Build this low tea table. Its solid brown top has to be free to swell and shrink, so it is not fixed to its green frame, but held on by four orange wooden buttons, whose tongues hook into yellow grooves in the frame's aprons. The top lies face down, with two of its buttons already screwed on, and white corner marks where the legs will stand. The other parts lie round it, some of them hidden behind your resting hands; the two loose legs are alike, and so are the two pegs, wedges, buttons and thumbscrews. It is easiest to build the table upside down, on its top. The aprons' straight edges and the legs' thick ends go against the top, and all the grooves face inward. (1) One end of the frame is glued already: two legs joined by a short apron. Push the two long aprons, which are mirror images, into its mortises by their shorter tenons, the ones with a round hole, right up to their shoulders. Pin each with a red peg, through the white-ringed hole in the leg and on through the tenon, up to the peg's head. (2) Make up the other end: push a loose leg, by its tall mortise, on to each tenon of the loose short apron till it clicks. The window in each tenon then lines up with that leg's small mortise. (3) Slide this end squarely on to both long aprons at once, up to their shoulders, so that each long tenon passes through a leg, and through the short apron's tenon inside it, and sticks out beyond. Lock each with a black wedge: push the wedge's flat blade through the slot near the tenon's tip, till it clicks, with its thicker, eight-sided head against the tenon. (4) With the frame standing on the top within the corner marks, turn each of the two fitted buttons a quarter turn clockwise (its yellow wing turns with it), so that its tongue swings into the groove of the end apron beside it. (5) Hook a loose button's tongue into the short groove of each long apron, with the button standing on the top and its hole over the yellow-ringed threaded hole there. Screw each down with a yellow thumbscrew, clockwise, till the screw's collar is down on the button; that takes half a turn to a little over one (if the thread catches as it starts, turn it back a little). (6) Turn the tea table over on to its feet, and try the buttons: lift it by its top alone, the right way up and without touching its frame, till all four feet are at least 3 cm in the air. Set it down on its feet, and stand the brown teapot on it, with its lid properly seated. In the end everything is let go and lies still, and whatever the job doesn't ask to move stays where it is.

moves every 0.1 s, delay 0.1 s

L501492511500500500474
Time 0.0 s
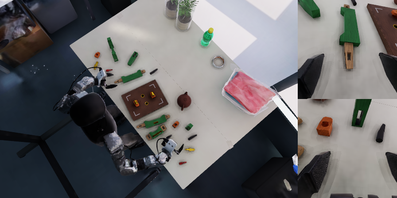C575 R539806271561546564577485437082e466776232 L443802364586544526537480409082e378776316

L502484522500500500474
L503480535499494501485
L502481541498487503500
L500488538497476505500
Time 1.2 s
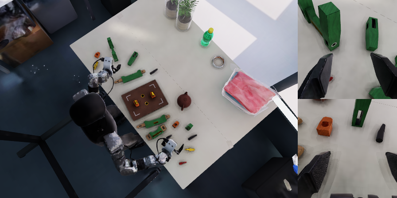C575 R539806271561546564577485437082e466776232 L445795391529556577595486474056e414789328

L500509516498465508500
L497510516498467509500
L497509516499470508500
L496510518500479506500
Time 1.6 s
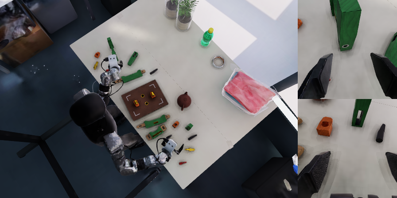C575 R539806271561546564577485437082e466776232 L444799396490562578599495516056e426787328

L496512521501486505500
L498507515501493503500
L502500508502498501500
L505495503
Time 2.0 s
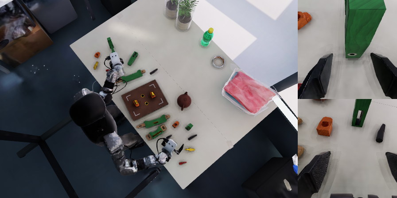C575 R539806271561546564577485437082e466776232 L441805401473562574594501534056e430785331

L506493503503502500500
L506493503503502500500
L506493503503502500500
L505493502
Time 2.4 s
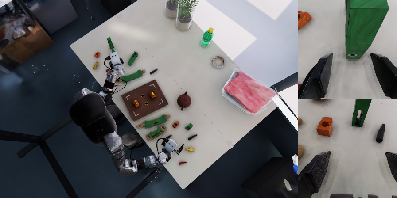C575 R539806271561546564577485437082e466776232 L441805401473562574594500534056e430785331

L504495501
L502497501
L501498501
hold
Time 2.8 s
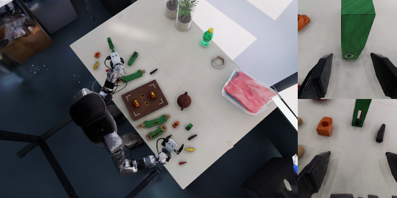C575 R539806271561546564577485437082e466776232 L442804402474561575595500533056e430785332

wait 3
L497503505500499500500
L495506509
L495508508
L496509507499499501500
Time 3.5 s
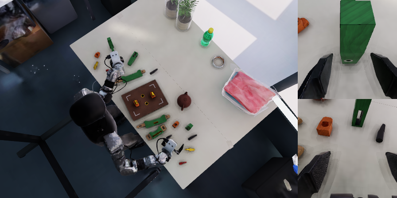C575 R539806271561546564577485437082e466776232 L442804404474560576595499533056e430785333

L497508507
L496508507
L496508506
L496507505
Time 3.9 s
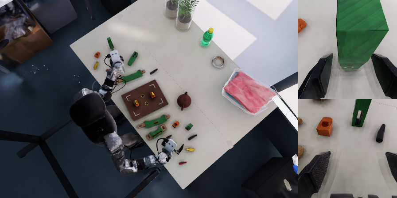C575 R539806271561546564577485437082e466776232 L441806406474560576594500533056e429785334

L496507505
L496507506
L497505504
L498503502
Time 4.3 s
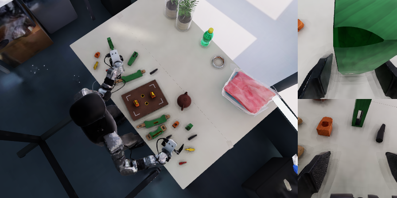C575 R539806271561546564577485437082e466776232 L440808408474560576594500533056e429784336

L498502500
L498501500
L498501500
L498501500
hold
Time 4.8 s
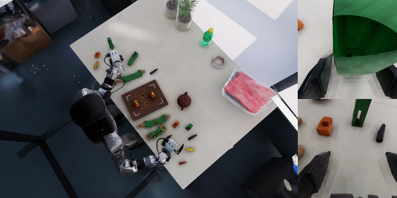C575 R539806271561546564577485437082e466776232 L440808408474560576594500533056e429784336

L499501500500499500460
L500501500500499500460
L500500500500500500460
L500500500500500500475
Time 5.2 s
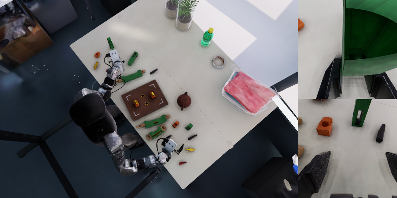C575 R539806271561546564577485437082e466776232 L439808408473560575594500534026e429784336

L501500500500500500475
L501500500500500500475
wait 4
R500500500500500500466 L500487500
R500500500500500500466 L500474499500501500490
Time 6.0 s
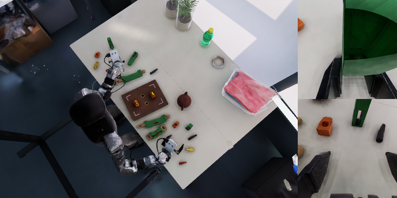C575 R539806271561546564577485437076e466776232 L440808408473560575594501534026e429784336

R500500500500500500479 L506467496504512501490
L511469493507524503490
L521473486509533505490
L531473481509536505490
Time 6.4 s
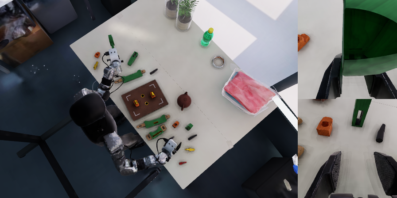C575 R539806271561546564577485437049e466776232 L441799407483556581598503518026e426785336

L536476476509537504490
L536478473510537504490
L536482469509537505490
L537483467509537505490
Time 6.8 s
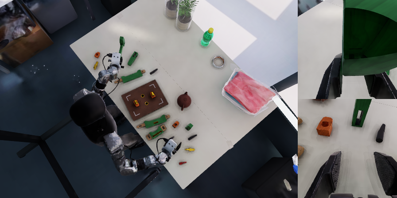C575 R539806271561546564577485437049e466776232 L451791400517546587596510476026e416787336

L536485465509537505490
L534486464509536505490
R498495506499493498500 L533488463508536504490
R497490512498486495500 L531488462508535504490
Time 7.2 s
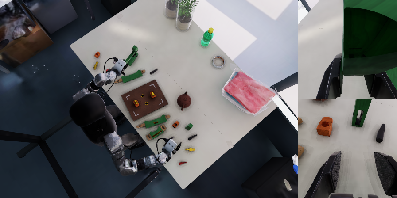C575 R539806271561546565577485438049e467776232 L464786388552539576575523438026e406784340

R493478524497479492500 L529489462508535504490
R489470533496475491500 L528489461508535504490
R483463540496472490500 L526490461508534504490
R479460543496470490500 L525490462508534504490
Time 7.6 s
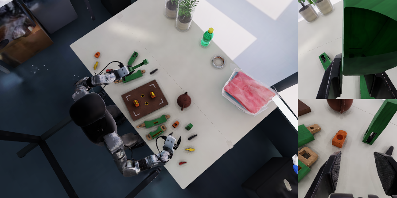C575 R537798279547543577588476460049e471773231 L474783374578537550538535414026e400777347

R474460543496470490500 L523489463509534504490
R472460542497470490500 L522490464509533504490
R469462541497471491500 L519492466509533504490
R467463539497470491500 L518493466509533504490
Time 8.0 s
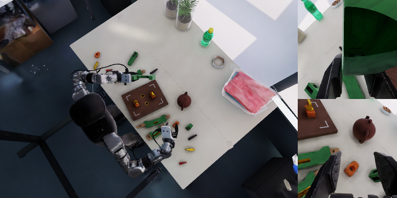C575 R529783294522542588592462495049e478768231 L483780359591539516496545411026e399769355

R462466537496469491500 L514494470509531504490
R460468536495469491500 L513495473508530503490
R460474533495470491500 L509496481508526503490
R461481529495472492500 L507496486507523502490
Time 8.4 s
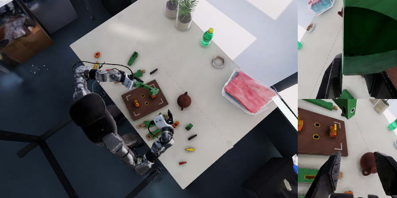C575 R516769308494545589581450531049e488763236 L488779347588545483459552425026e403763360

R467492525496475494500 L504496493506518502490
R471498523496477494500 L504495497505515501490
R481507522497486496500 L503495501503508500490
R489513521498493498500 L503494504501503498490
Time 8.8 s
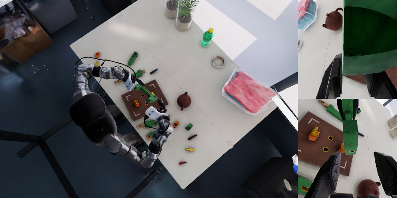C575 R504765318471550582563445555049e494761243 L489779342579550466440554441026e407760361

R496510513 L502493505
R500504506 L503492505500499497490
R502500502 L503492505500498497490
R502498501 L503492506500498497490
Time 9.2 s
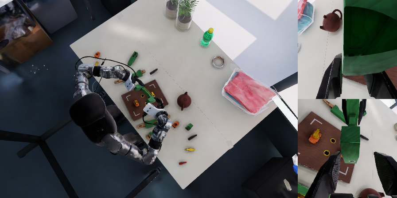C575 R502769322468552579560446559049e495762247 L489780342578551463438554443026e407760362

R502498501 L503493506500498497490
R502497501 L502495504
R502497501 L501497501
R502498501
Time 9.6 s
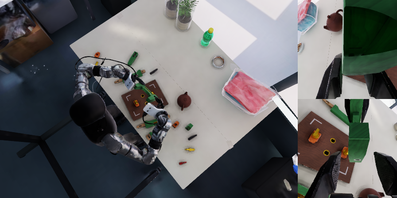C575 R502769322468552580560446559049e495762247 L490778343580549465440555442026e407760362

R502498501
hold
hold
hold
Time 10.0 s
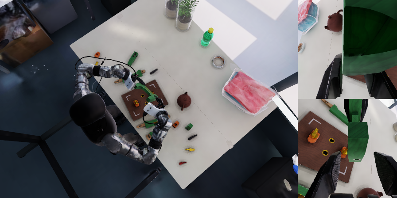C575 R502768322469551580560445559049e496762247 L490778343580549465441556442026e407760362

hold
R498504505500500500507
R496508509500501500507
R496509508499501500505
R495508507
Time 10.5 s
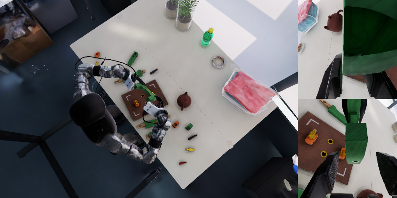C575 R502769324469551581560445558055e496763248 L490778343580549465441556442026e407760362

R495506507
R495506508
R495506507
R496506506
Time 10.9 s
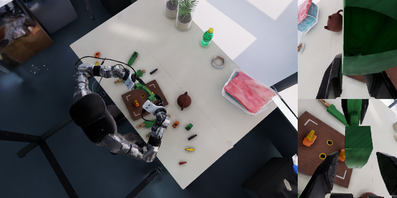C575 R501771326470551580560445558056e496763250 L490778343580549465441556442026e407760361

R496506506
R496506506
R497505504
R499503502
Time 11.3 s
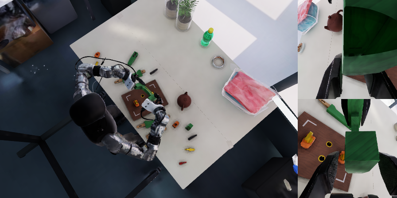C575 R500772328470551580560445558056e496764251 L490778343580549465441556442026e407760361

R499502501
hold
R498502500
hold
R499501500500499500460
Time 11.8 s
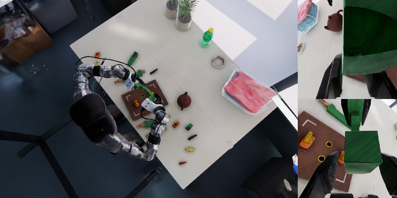C575 R500773329470551580560445558056e496764252 L490778343580549465441556442026e407760361

R499501500500499500460
R499500500500499500460
R500500500500500500475
R500500500500500500475
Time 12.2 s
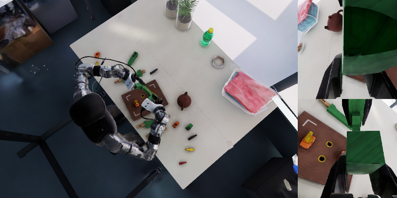C575 R500773329469552580560445558026e496764252 L490778343580549465441556442026e407760361

R500500500500500500475
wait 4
L500500500500500500516
L500500500500500500516
L500501500500500500513
hold
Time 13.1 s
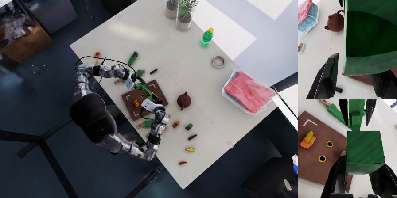C575 R499773329469552580560445559026e496764252 L490777343580549465441556442040e407760361

hold
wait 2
L494497503
L490494505
L488492505
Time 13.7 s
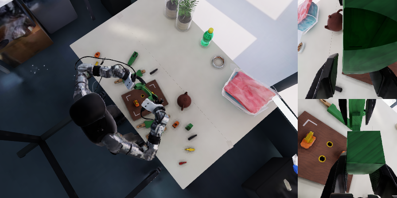C575 R499773329469552580560445559026e496764252 L489777344580549466441556442040e406760361

L492493502
L493494501
L494494501
L493494502
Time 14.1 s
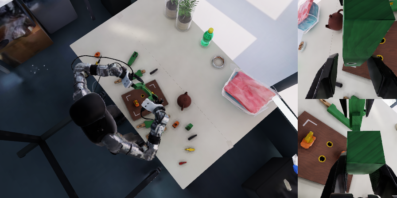C575 R499773329469552580560445558026e496764252 L486776345580549465441556442040e403758361

L493494502
L492495503
L493495502
L496496501
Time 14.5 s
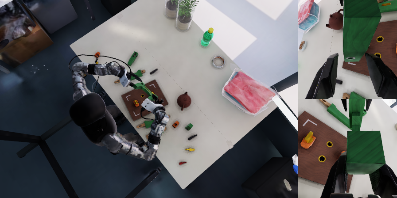C575 R500773329469552580560445558026e496764252 L484774346580549465441556441040e401757361

L498497500
hold
hold
hold
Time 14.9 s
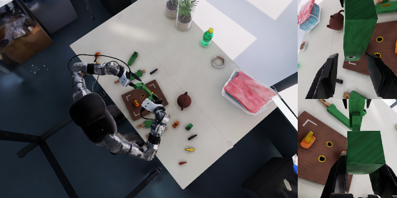C575 R500773329469552580560445558026e496764252 L483773346581548465441556442040e400756361

hold
hold
hold
hold
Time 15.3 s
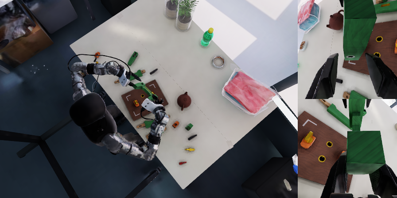C575 R500773329469552580560445558026e496764252 L483773346580548465441556442040e400756361

R508499494497502504490
R517499487494505509490
R529502482490509515490
R535504482488511519490
R531515497486513523490
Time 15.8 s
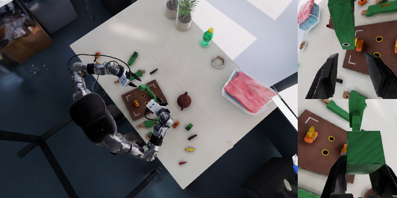C575 R506774324469555578569457558026e497763252 L483773346580548465441556442040e400756361

R523525510484514525490
R508535522485512523490
R499540525485510519490
R495539521488508513490
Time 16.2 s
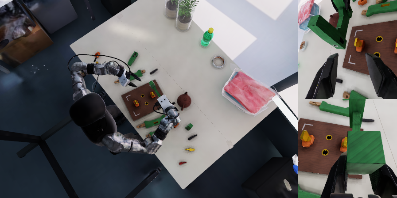C575 R513781329465558574585487551026e499761260 L483773346580548465441556442040e400756361

R496536515491506509490
R498532506495503504490e498504509
R499528503e498503505
R498515501
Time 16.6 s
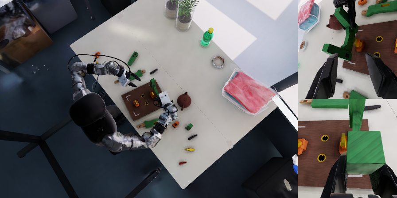C575 R512794334465561571590501544026e498764267 L483773346580548465441556442040e400756361

R498506501
R496501501
R497500501
R496500501
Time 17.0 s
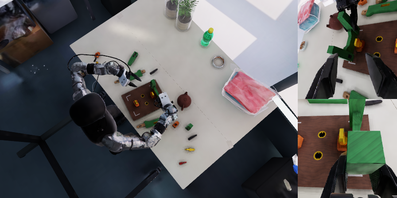C575 R512797334465561571590500544026e498764267 L483773346580548465441556442040e400756361

R496500501
R497499501
R498499501
hold
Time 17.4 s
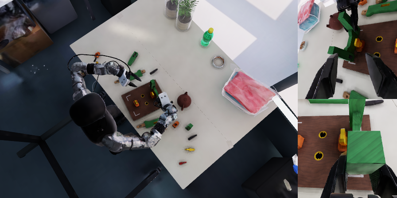C575 R512797334464561570589501545026e498764267 L483773346580548465441556442040e400756361

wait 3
R500501500
R499505500
R499507499
R500510497
R501511497
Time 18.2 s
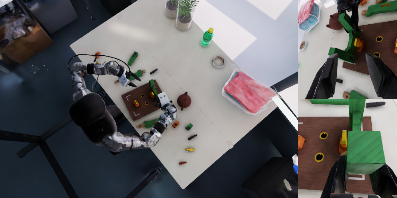C575 R511797335463560571589500546026e497765268 L483773346580548465441556442040e400756361

R501510498
R502508498
R502506497
R502505497
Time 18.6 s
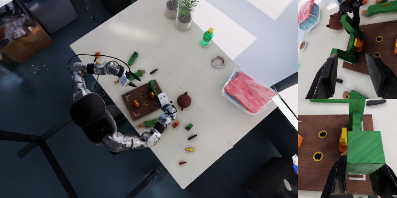C575 R511799335463560571589500546026e497765268 L483773346580548465441556442040e400756361

R501504497
R501504497
R501503498
R501502499
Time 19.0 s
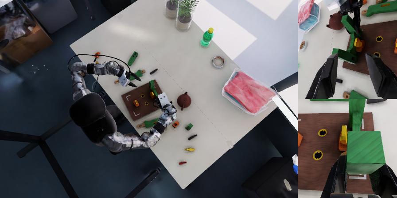C575 R511800334463561571589500546026e497765268 L483773346580548465441556442040e400756361

hold
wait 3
R500500499500501501540
R500500499500501501540
R500500500500501501540
